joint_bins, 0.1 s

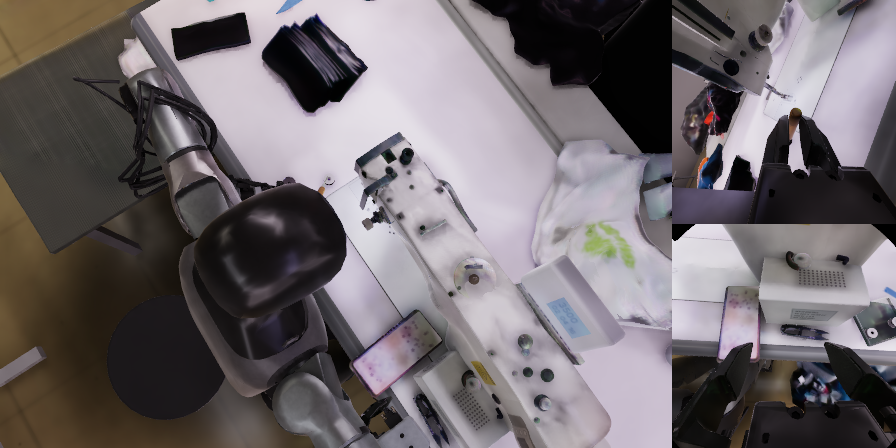R joints 62 -107 39 -29 49 -63 -33, 76 -264 93, 67 6 -74, 8 -100 0, 81. L joints -20 92 -98 -47 8 11 56, 132 118 80, 77 -48 -42, -61 -38 -69, 11. Camera 55 -92 1051, 10 16 -98, 85 -53 0

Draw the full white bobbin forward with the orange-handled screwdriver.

128 128 128 128 128 128 128 255 128 127 127 126 130 132 128 0
